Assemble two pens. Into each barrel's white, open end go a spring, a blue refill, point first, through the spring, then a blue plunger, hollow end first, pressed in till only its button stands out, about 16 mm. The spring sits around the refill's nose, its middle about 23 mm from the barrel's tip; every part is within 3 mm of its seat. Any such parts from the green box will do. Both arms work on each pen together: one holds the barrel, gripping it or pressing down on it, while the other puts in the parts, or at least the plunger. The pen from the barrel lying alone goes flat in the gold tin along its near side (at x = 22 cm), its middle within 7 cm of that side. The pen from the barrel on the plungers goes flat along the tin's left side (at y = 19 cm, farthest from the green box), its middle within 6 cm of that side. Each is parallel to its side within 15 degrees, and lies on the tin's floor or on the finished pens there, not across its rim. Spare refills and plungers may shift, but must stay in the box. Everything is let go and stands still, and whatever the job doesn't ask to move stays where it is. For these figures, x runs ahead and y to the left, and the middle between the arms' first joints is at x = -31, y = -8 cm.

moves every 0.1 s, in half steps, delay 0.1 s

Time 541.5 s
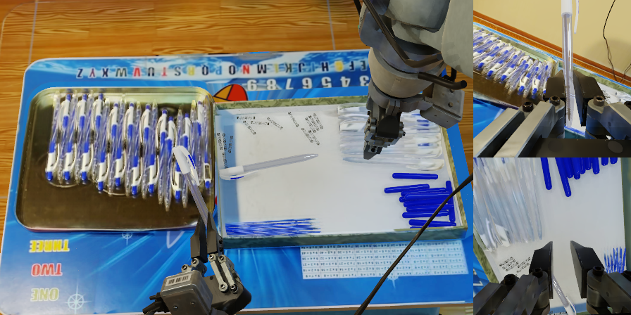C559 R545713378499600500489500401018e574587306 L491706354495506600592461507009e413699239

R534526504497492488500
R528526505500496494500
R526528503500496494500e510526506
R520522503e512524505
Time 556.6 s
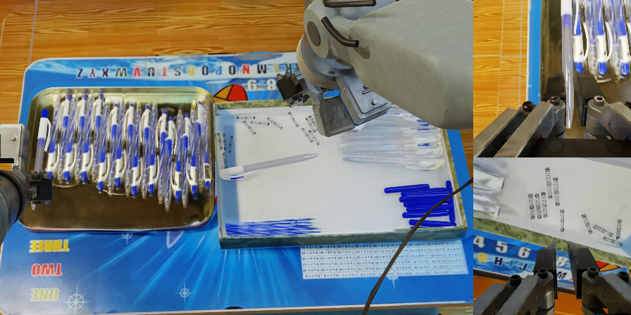C559 R521723405485594530410500456012e564602313 L434726377501580560600499500009e376662262

L490514502
L492514502
L496512502
L498508500e492478510
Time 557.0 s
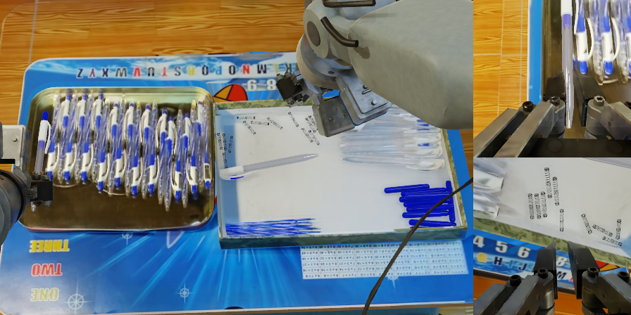C559 R521723405485594530410500456012e564602313 L433728378500580560600500500009e375659264

L498508498e492478510
L496506496
L498506496
L498506496
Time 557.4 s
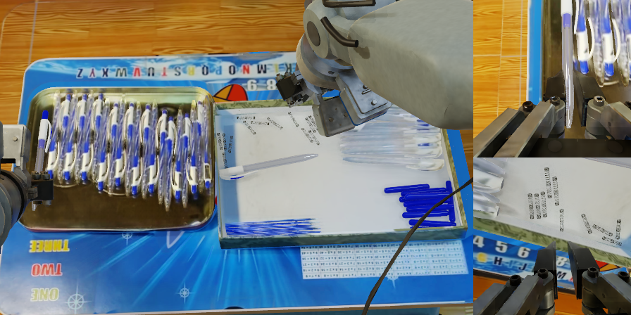C559 R521723405485594530410500456012e564602313 L433728378500580560600500500009e375657265

L498506496
L498504496
L498504496
L498504496
L500504498
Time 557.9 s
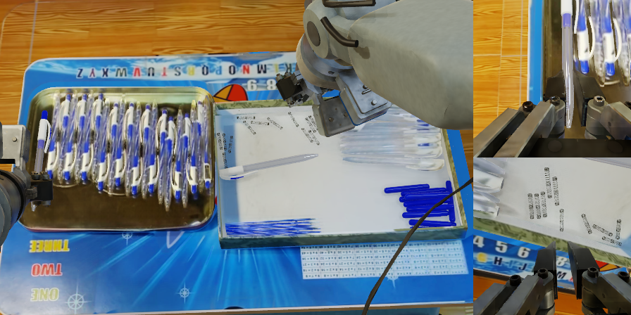C559 R521723405485594530410500456012e564602313 L433729378500580560600500500009e375657265

hold
hold
hold
hold
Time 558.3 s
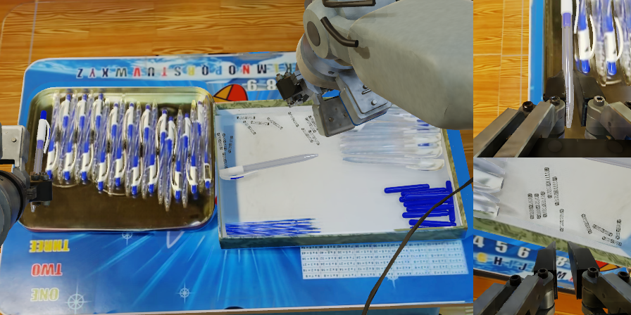C559 R521723405485594530410500456012e564602313 L432729378500580560600500500009e375657265

R498506500 L504502498498502500514
R498510498 L506502498498502500511
R496520496500502500500 L506500500500500500509
R498522498 L506498502e495478512
R498522496 L506498502e493472514
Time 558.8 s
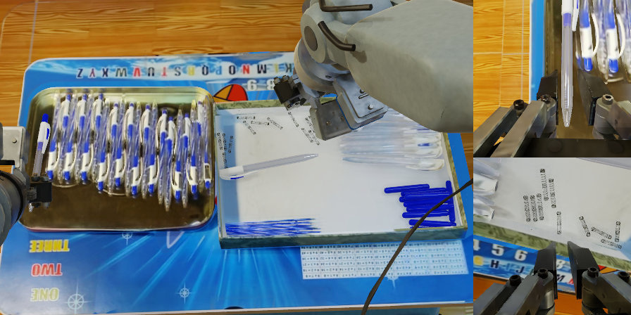C559 R520726404485594530410499457012e563604313 L433729378499581559600500501018e374656266

R500510500
R502510502
R502512504
R502516502 Le494476510
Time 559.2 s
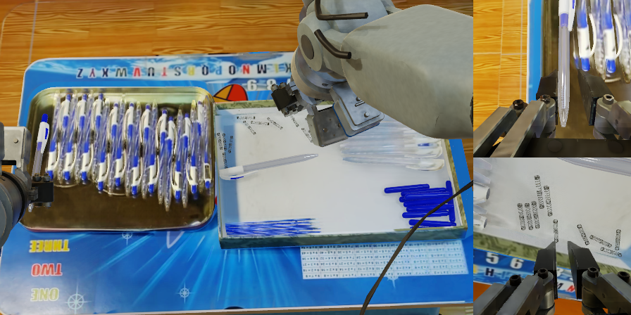C559 R519728404485594530410499457012e563605313 L433729378500581559600501500019e374653267

R502512502 Le495474512
R504510502
R504508502
R504504502
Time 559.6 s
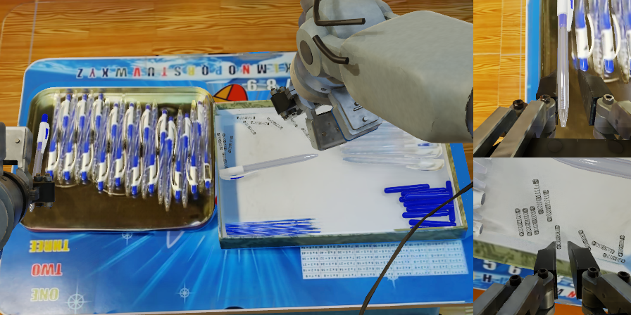C559 R519730404485594530410499457012e562607314 L433729378500581559600501500019e373651268

hold
hold
hold
hold
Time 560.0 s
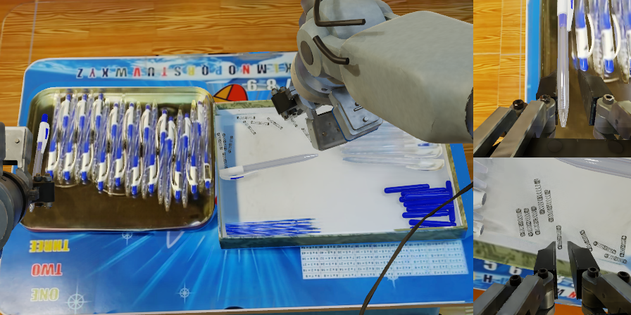C559 R519730404485594530410499457012e562607314 L433729378500581559600500500019e373651268

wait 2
R500504498
R500506498
R500506498
R500506498
R500504498
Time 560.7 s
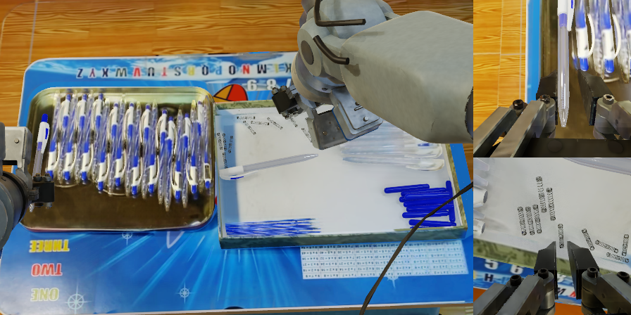C559 R520730405485594531410500457011e562607314 L433729378500581559600500500019e373650268

R500504496
R500504496
R500504496
R500504496
R500504496
R498504494
R498504492
R498504492
R498504492
R498504494498502500488
R498504494498502500488
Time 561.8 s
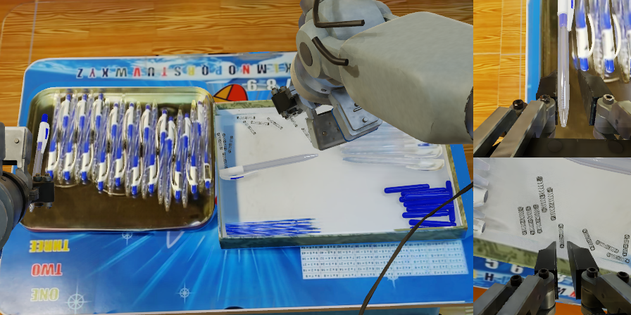C559 R520730404486594531409500458006e562607314 L433729378500581559600500500019e373650268

R496502494498500500494
R496502494
R496502496
R498502496
R498502496
R498502496
R498502496
R498502496
R498502496
R496502496
R498502496
R498502496
R498486496 L500486500
R498472496 L500470500
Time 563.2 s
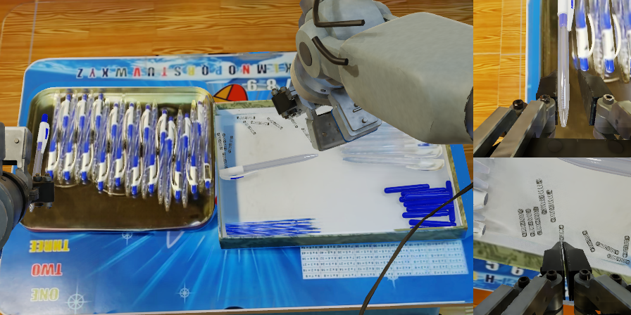C559 R519730403486594530410500457003e563605313 L433729377500581559600500500019e373650268

R508438498500494502497 L516446503500508500500
R522410503502490502497 L530434507498516500500
R542412500504482500497 L547452510498522502500e501466526
R550430492504474500497 L556476509498526502500e505466532
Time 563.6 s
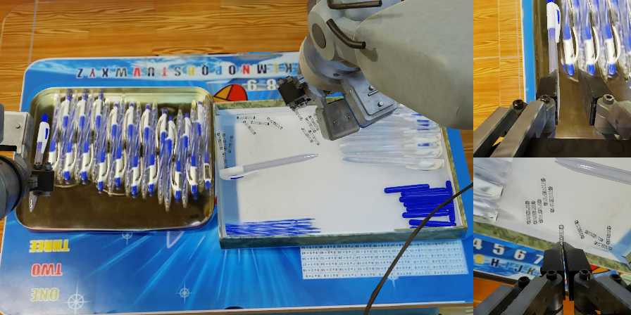C559 R522717401482594528414499449003e567598311 L437719378504582558600501491019e373646270

R548452490502476500497 L550496504496526502500
R546452490502478500497 L552494506496528504500
R548444490502474500497 L558492509496532504500
R538456498502484500497e507462484 L546494508498522502500e511466532
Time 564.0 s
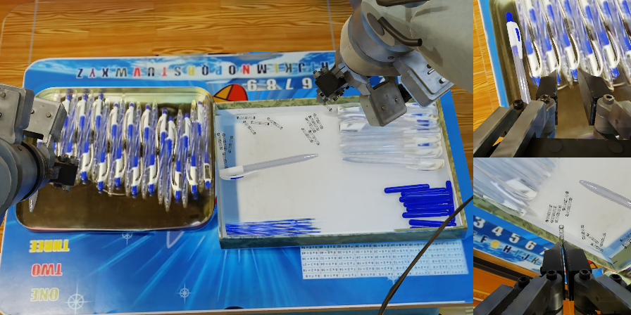C559 R531709397477594524425499433003e573590307 L450718378515584552595502469019e375641276

R526468505502490500497e496470490 L542494508498522504500e514452537
R520474499502488498497 L556494507496532506500
R518478505504494500497 L572490509496538504507
R508484510 L567490511496536506507
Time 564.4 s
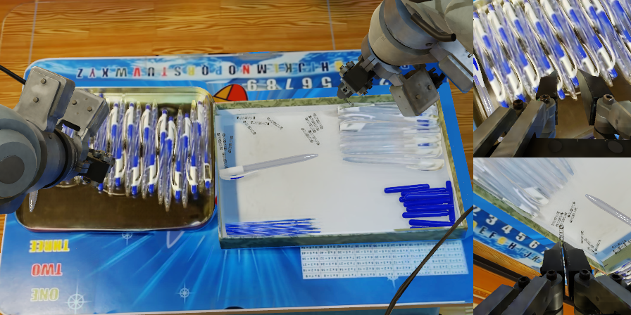C559 R535705396476594523430499428003e574586305 L462717379524585546587502450021e379631285

R504492508 L565492511496536506505e549420560
R502492508e488492501 L567492511496538506500e555428558
R502492508e486490501 L561492513496536508500
R502490510 L563492515496536508500
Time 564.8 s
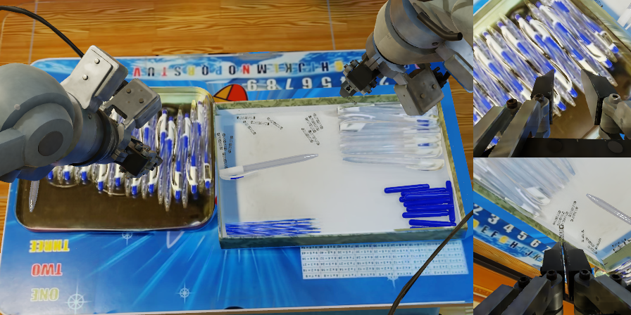C559 R536705396475594523430499428003e574585305 L476716380532588535570503429025e389619296

R500492508 L567492513496536506500
R500496504 L565492513496536504500e578448546
R500496502 L567492515496536504500e588444546
R500498502 L561490517496536508500
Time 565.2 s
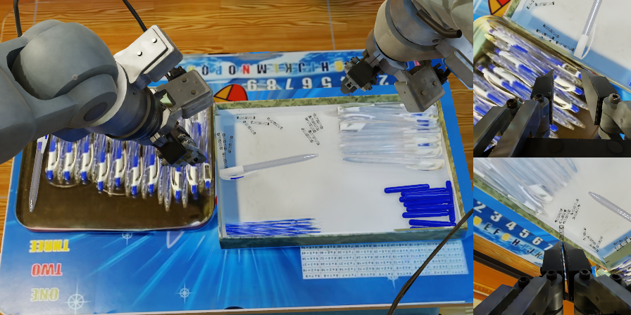C559 R535704397475594523430499429003e573584305 L489715380538590523551501414025e401613304

L563492517496534506500
L559496517498530504500
L539498514500520504500e567484519
L527510513500512504500e553492514
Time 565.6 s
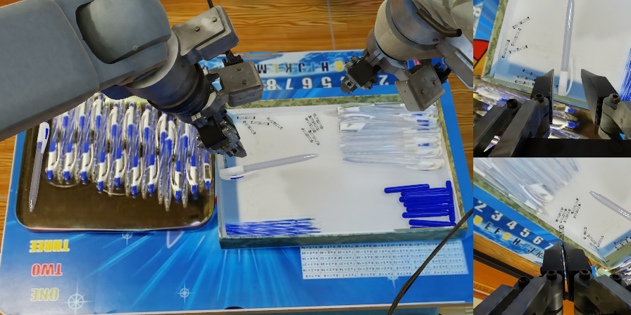C559 R535704397475594523430499429003e573584305 L503714382539591511528500404025e419608311

L523518511500508502500
L524522507500506502500
Re490496500 L518520503500504502500
Re488496501 L518514501500504500500
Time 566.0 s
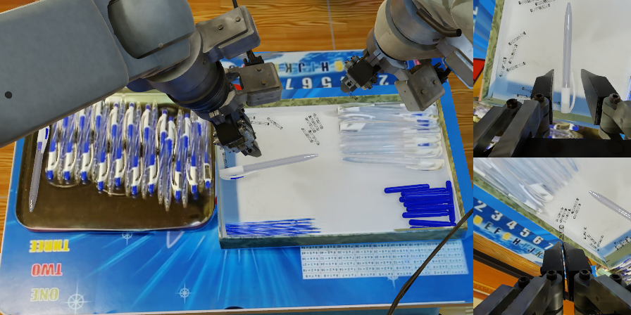C559 R535704397475594523430499429003e573584305 L507717383538592509523500403025e426609313

L514512501500504500500
L512512501500504502500
L514510501500504502500
L514510501498504500500
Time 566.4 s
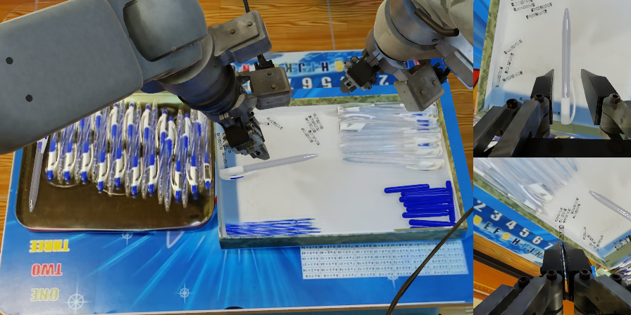C559 R535704397475594523430499429003e572583305 L510719383538592508521500402025e430611313

L512510501
L504508502
L502504500
hold
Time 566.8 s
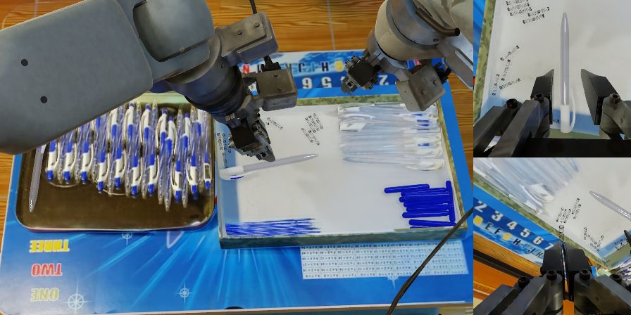C559 R536704397475594523430499429003e572583305 L511720383538592507520499402025e432612314

hold
L502508500
L502516500
L500524498
L500526500
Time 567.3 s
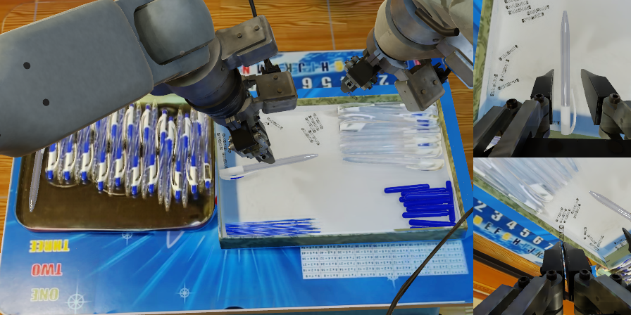C559 R535704397475594523430499429003e571583305 L511723383538592507520499402025e432613314

L500524500
L500520500
L500512500
L502510500
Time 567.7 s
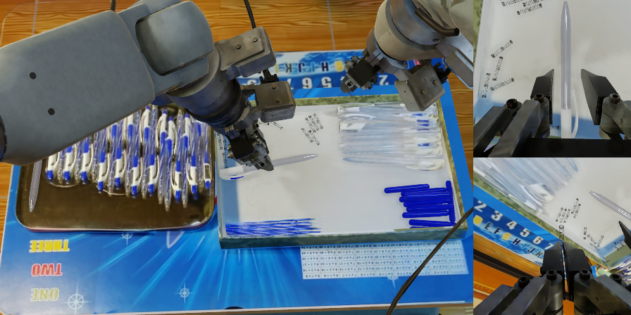C559 R535704397475594523430499429003e571583305 L510727383538592507520499402025e433616314

L504512500
L502514500
L500514500e496516500
L500510502e494516500
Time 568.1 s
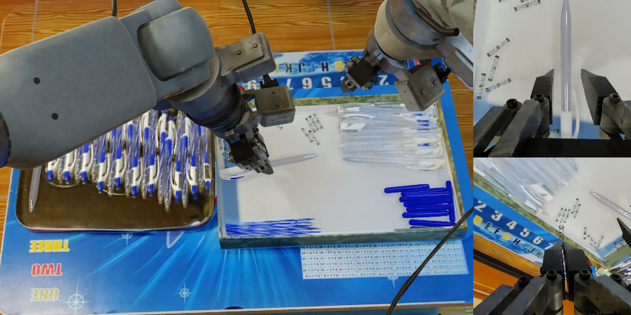C559 R535704397475594523430499429003e571583305 L511729383538592507520500402025e433617314

L504506498500500500475
L500504498500500500475
L500502498500500500484
L500502498500500500492
